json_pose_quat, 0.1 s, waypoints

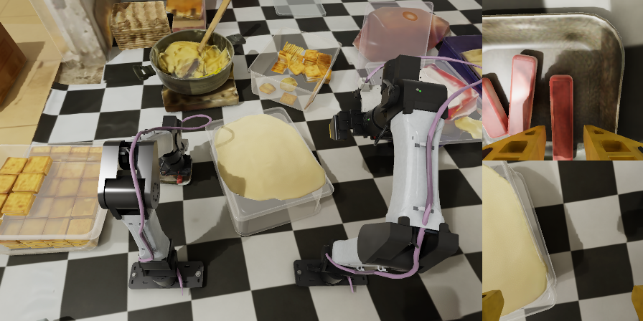R 276 -270 307, 46 0 -89, 1 -100 1, 94. L 330 226 25, 18 -1 -98, -2 -100 0, 27. Camera -171 39 842, 56 -2 -83, -2 -100 2
{"right": {"position": [0.276, -0.270, 0.307], "rotation": [0.002, 0.972, 0.007, 0.235], "gripper": 0.094}, "left": {"position": [0.330, 0.226, 0.025], "rotation": [0.003, 0.996, -0.011, 0.089], "gripper": 0.027}}

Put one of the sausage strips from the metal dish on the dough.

{"left": {"position": [0.333, 0.226, 0.019], "rotation": [0.003, 0.996, -0.015, 0.093]}}
